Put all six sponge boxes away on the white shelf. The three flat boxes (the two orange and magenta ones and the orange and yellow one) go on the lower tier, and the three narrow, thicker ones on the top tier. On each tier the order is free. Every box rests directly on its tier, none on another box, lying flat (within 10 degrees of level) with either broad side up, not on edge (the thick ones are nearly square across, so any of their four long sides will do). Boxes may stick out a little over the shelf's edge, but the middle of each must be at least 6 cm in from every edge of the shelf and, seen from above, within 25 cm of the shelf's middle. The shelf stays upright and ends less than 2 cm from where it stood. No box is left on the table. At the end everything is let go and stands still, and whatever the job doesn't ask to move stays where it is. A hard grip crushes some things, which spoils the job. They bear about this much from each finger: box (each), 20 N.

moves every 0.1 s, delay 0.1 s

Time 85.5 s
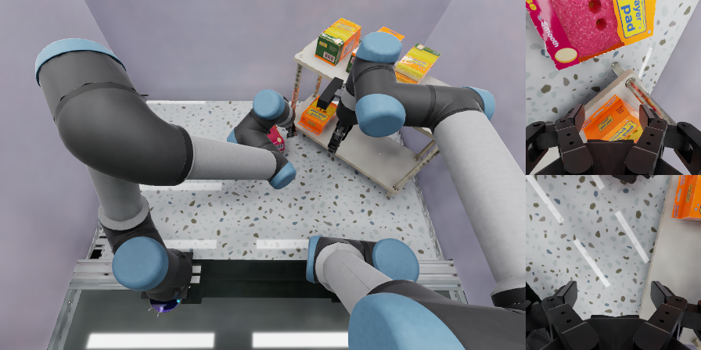C561 R556650359500600500555500584082 L528681405532581549473458587063

L489511513487479495500
L487511513486477494500
L484512514484474495500
L483512514484472495500
L481512514483469495500
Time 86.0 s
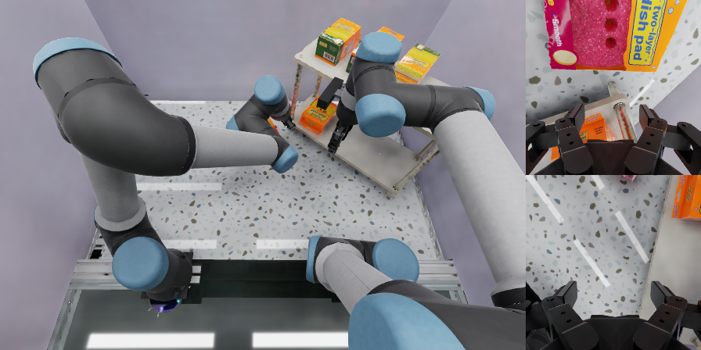C561 R556650359500600500555500584082 L522685410522589541440480577063

L480511513484468495500
L478510513484466496500
L477509511484466497500
L476508510485466497500
L476507509486466498500
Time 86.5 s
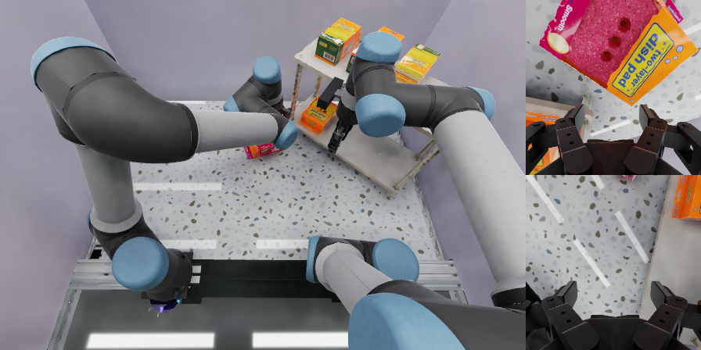C561 R556650359500600500555500584082 L512688416511596526408500539063

L476506508487467499500
L477505507487468500500
L478504505488470500500
L480503504490472501500
L482502503491475501500
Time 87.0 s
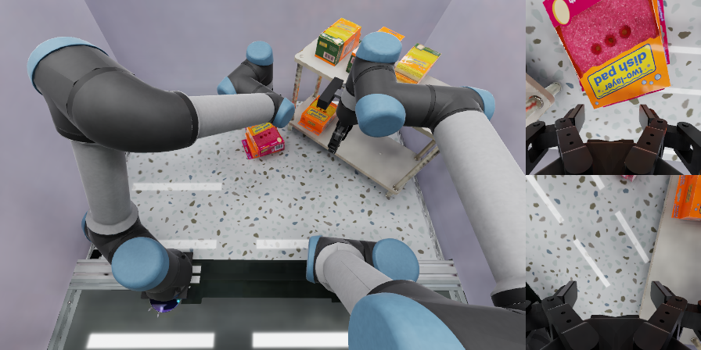C561 R556650359500600500555500584082 L501689419504599510401505488063

L485502503493478502500
L488502502494483501500
L491502501495487501500
L495502501497492500500
L498502501498496501500
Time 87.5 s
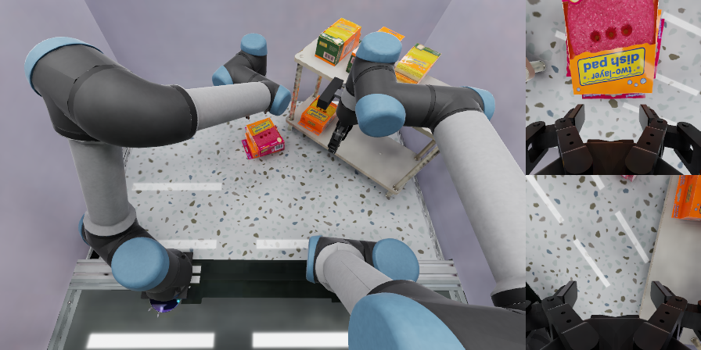C561 R556650359500600500555500584082 L495689420500600501408501460063

L500503501
L500503500
L500503500
L500503500
L500502500
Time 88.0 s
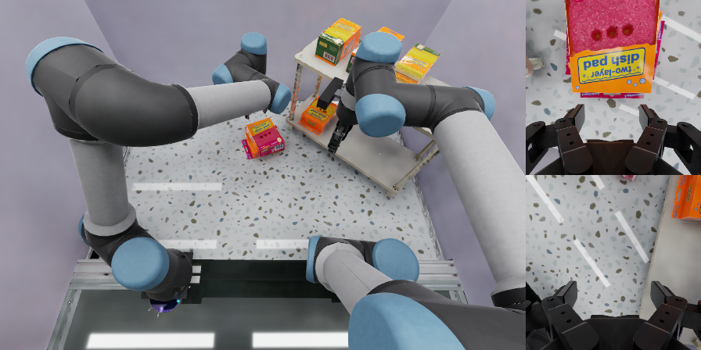C561 R556650359500600500555500584082 L495689420500600500409500458063

hold
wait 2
L500506500
L500512500
L500517500
L500517500
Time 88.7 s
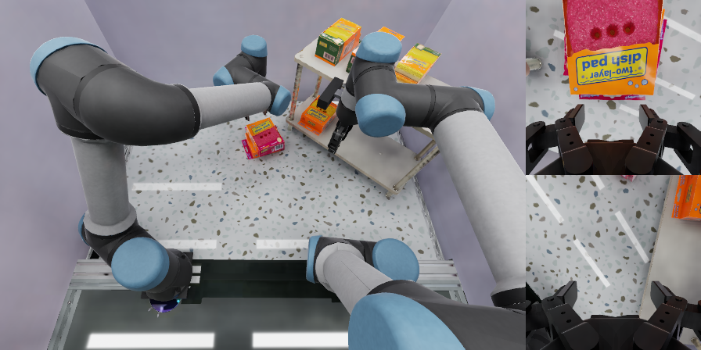C561 R556650359500600500555500584082 L495692420500600500409500458063

L500518500
L500518499
L500515499
L500509498
L500504498
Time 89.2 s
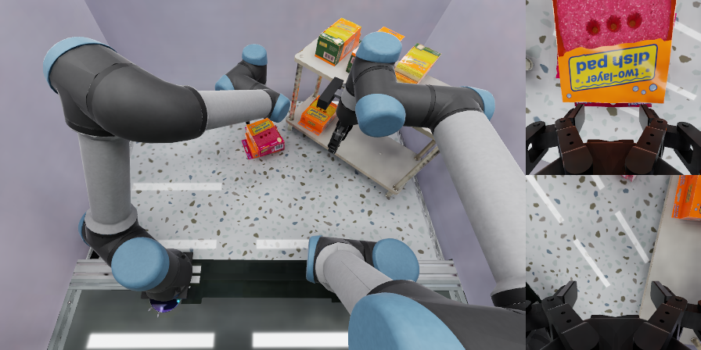C561 R556650359500600500555500584082 L495698420500600500409500458063

L502502492
L505501487
L507500483
L507499484
L506498488
